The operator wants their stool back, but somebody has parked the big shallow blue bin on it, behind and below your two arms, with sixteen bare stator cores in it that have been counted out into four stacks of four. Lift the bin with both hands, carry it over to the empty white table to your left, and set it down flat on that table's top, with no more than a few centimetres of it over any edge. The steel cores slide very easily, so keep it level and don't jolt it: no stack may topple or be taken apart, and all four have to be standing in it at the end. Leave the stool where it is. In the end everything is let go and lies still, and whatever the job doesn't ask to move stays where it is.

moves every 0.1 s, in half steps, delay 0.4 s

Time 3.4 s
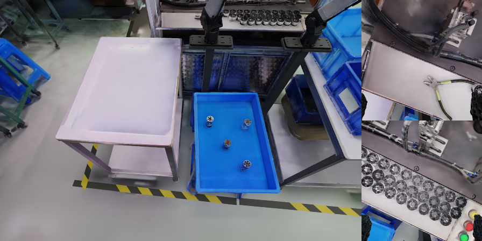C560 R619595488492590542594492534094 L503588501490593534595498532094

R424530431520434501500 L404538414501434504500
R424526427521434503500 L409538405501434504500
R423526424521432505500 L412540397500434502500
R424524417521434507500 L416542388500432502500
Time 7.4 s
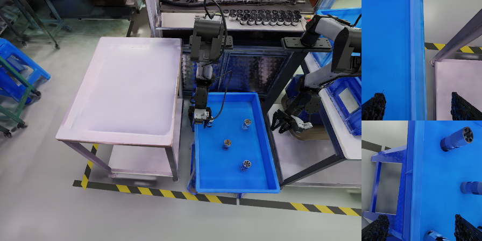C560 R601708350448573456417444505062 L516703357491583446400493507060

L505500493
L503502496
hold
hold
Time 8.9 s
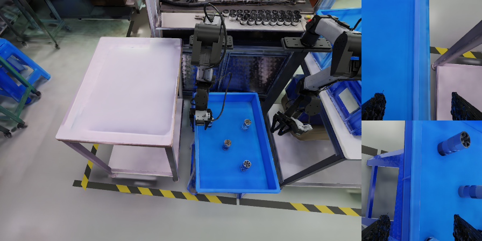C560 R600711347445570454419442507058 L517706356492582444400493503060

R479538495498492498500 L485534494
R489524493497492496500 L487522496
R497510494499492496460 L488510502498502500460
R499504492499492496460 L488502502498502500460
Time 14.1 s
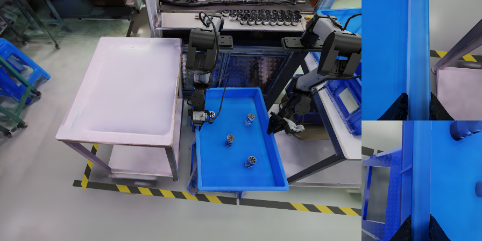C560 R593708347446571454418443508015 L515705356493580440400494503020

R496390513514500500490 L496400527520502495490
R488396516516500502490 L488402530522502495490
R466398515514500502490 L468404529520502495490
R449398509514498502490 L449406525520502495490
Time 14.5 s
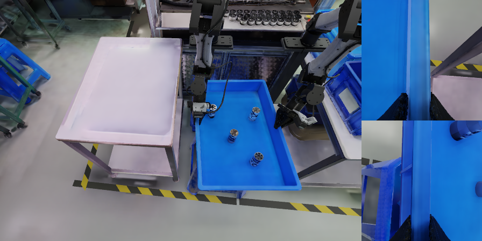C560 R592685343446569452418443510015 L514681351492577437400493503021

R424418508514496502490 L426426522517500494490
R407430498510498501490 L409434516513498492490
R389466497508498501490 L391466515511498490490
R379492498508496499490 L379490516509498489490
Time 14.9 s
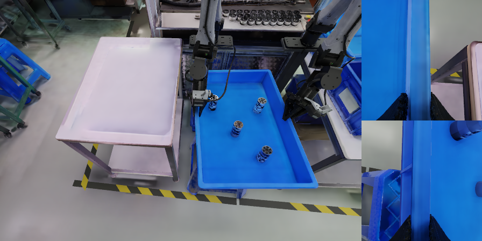C560 R589663341446568450419443510015 L511659349491576435400491503021

R370502495506494499490 L370496511505496489490
R363510490502494498490 L364500506501496490490
R361512486 L359498503499496490490
R363506484498494500490 L359490503495496491490
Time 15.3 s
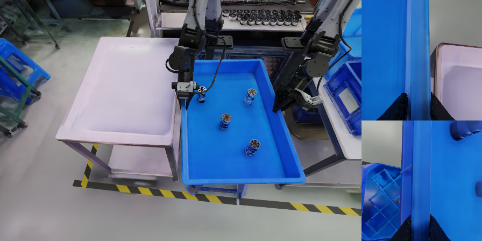C560 R575654344447571453418443507015 L497650351492579439400491502021

R362500480496494501490 L359482499491494491490
R362496478494494501490 L358476497487494492490
R360492478492494501490 L357474499485494492490
R360492480492494499490 L357472499485494492490
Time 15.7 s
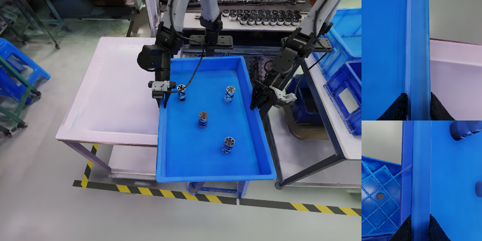C560 R553654347448572455417444505015 L475651353493580441400492501021

R362490480492494499490 L357472501485494492490
R364488480492494499490 L357470503483496492490
R367484484492494499490 L358468509481496492490
R369482485492494499490 L358466513481496492490
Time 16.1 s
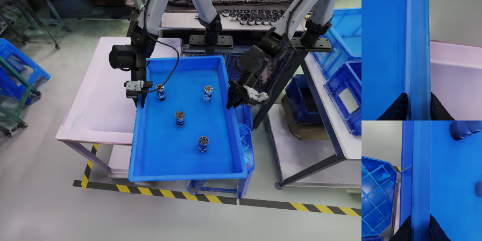C560 R531654348448572454418444505015 L453650354493580441400492501021

R375480501492492499490 L365466528479496493490
R383480514490492499490 L369464544479496493490
R404482539492492497490 L390464571477496493490
R424482553491490495490 L408466593477496493490
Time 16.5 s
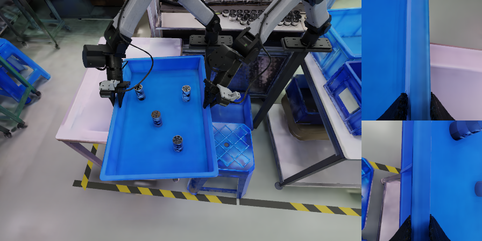C560 R509653350448572454418443505015 L430650355493580440400491500021

R448486565491492493490 L431468616477500493490
R463488570491494493490 L444466625475502493490
R478484563489494493490 L462458622471504494490
R485478554487496496490 L472448611467504496490
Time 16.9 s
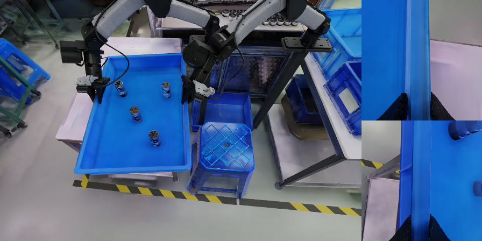C560 R489653356446570454419441505015 L410649362493579440400491501021

R495474539483494496490 L480442589463504497490
R501472526481494496490 L486436575462502499490
R508478515482490498490 L493438553462500501490
R513480504482488498490 L495442541460500501490
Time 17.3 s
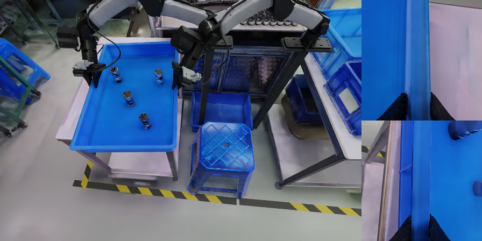C560 R480653376445572458419442506015 L402650384491581443400492504021

R518492485481488496490 L500456518460498499490
R520500471479486495490 L502462500457498498490
R520510457479486495490 L504468483457496498490
R522522451479486493490 L505480475457496496490
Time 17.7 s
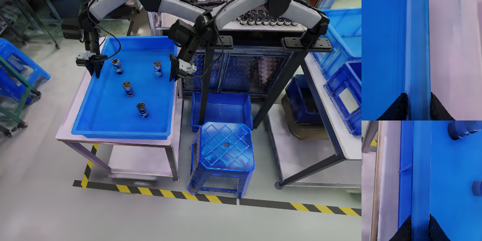C560 R477656388444573461419442509015 L400654400490582444401493508021

R521528449479486491490 L505490475457498494490
R519536449479486491490 L503498475457498494490
R517544449479486493490 L503506475457498494490
R515550450479486493490 L501512476457498494490
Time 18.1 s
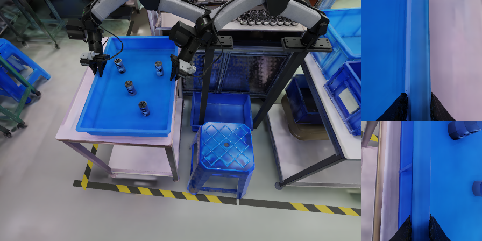C560 R478661393444573462419442509015 L400658404489583445401493508021

R516550451479486495490 L501510476459498493490
R512544452479488495490 L499504478461498495490
R511536460483490496490 L502500484469500494490
R510534466485492494490 L505504489475500493490
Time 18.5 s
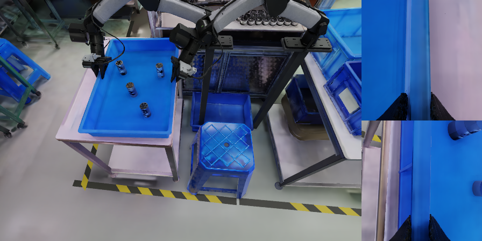C560 R478664392444574462418443509015 L401662404490582444401493508021

R509534475487496494490 L507514495483502492490
R506536485489498495490 L508522501491502491490
R505538489491500495490 L509528507495504491490
R503538494491502495490 L510532511499504490490
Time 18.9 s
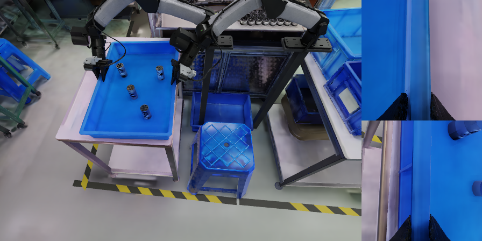C560 R478667392444573461419442509015 L401665404490582443401493508021

R503536492491502495490 L510532513499506490490
R505536491491502493490 L510532513497506490490
R505536489491502493490 L510532513496506488490
R505534489491502493490 L510532513496506488490
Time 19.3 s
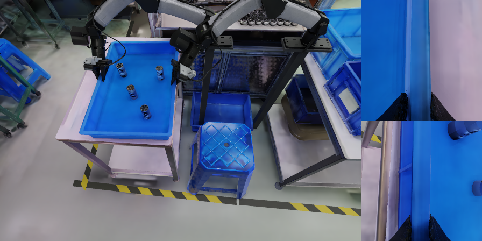C560 R478667393443573461419442509015 L400665404489582443401492507021

R505534489491502493490 L510532513496506488490
R505534489491502493490 L510532513496506488490
R505532489491502493490 L512532513496506488490
R507526491491502491490 L513532510496506486490
R509524491493502491490 L517530506498504486490
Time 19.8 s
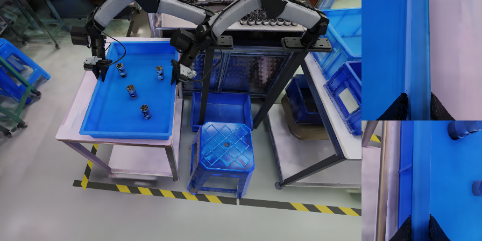C560 R478667393443572461419441509015 L400665404489582443401492507021

R509524491493502491490 L517530506498504486490
R520542499496504484540 L528510498491508475536
R531560506499504478540 L541492492483514466536
R542572515504506473530 L549484489482516458528
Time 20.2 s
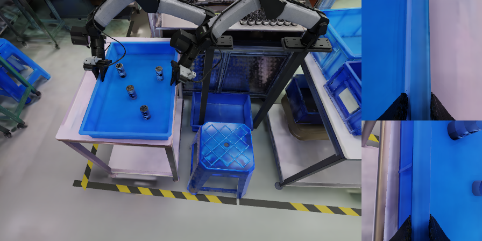C560 R477668393442571461420440509014 L400665404488582443401490507021

R566602525511508460500 L572476482474518443500
R573592531513508460500 L579464485474518441500
R581582532513508460500 L579452487474518443500
R589560532513508462500 L576434494477516447500
R598536535513508460500 L575418500479514448500
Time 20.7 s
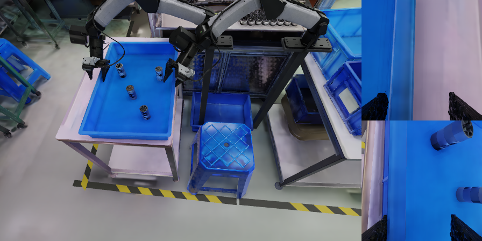C560 R474663390438565456424436511055 L396665405482582446402482506056

R596518536513508462500 L569406503482512456500
R589508534512508466500 L561398506483510464500
R585518533514510466500 L559408506486508468500
R585550533513510460500 L559426504488508467500
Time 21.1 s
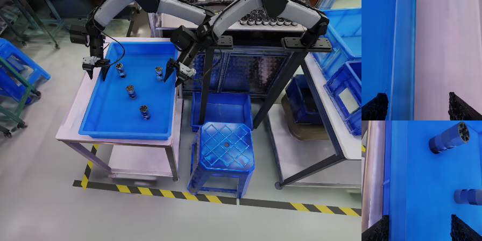C560 R476661390438564454425435511055 L397664406483582446402484506056

R585590535516510451500 L564446499487508463500
R585618535517510447500 L568456495485508460500
R586634537519512443500 L569456491482510458500
R584638537519512443500 L571456488480512456500
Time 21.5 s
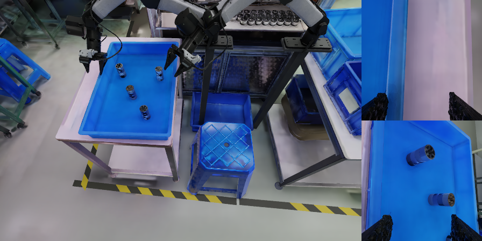C560 R477641389433555451432428513055 L395657409479583448403478504056

R582632537519512445500 L571454486478514455500
R582632537519512445500 L571454486478514455500
R582632537519512445500 L571454485478514455500
R580630538519512445500 L569458485478514455500
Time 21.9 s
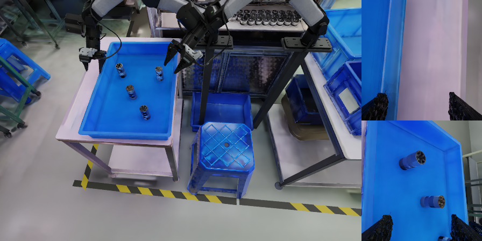C560 R477637388432553450433427513055 L394656410478584450403475501056

R575622536519512449500 L566470481478512457500
R565604536518512453500 L566488481480510456500
R559590531517510457500 L566506481484508458500
R552570523513508462500 L559514486487506463500
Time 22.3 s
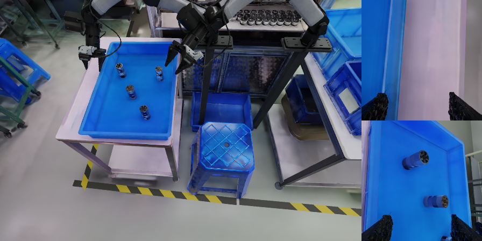C560 R479639388433555450432428513055 L395653411478584450403475502056

R547560518510504466500 L547514492492502471500
R544552512506502471500 L540514495497500478500
R537544507505500475500 L530514498500500484500
R533536506503500479500 L520514501501500490500
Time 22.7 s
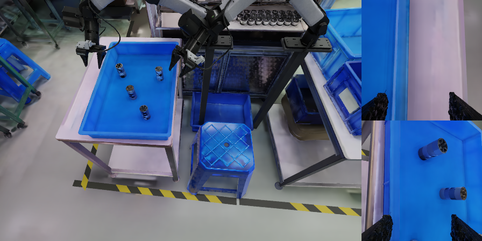C560 R482647391436562455427433513055 L397648409482582445402483508056

R525528503502500484500 L514512500501498494500
R518522502500498488500 L508512501
R512516500501498492500 L506510501
R506510499 L502510502
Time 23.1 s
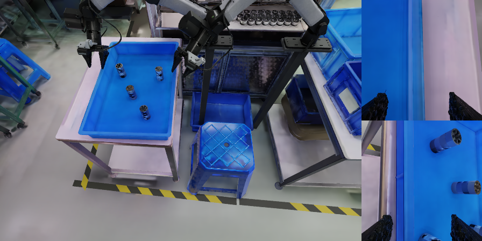C560 R485651393440568458422438512055 L401648408488581443401492509056

R502506498 L500508500
R500502498 L500508500
R497502496 L500508500
R497502496 L500508500
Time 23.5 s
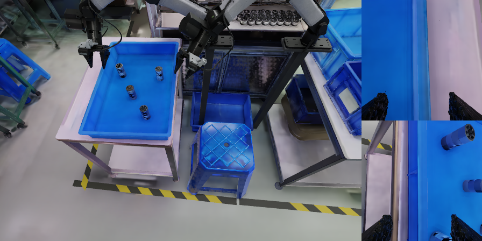C560 R487654393444572459419443512055 L402649409490582443401494509056

R498502498 L500508500
L500508500
R497500496 L500508500
R497500496 L500508500
R497500496 L500508500
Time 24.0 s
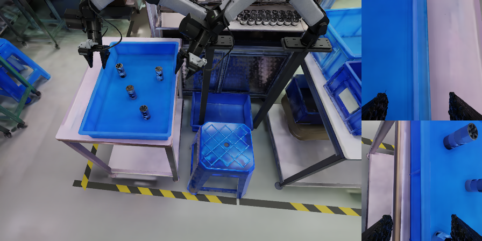C560 R488654394444572459418444512055 L402649409490582443401494509056

L500508500
L500508500
L500506502
L500506502
L500506500
R496498499 L500506500
R496496501 L500506500
R496496501 L500506502
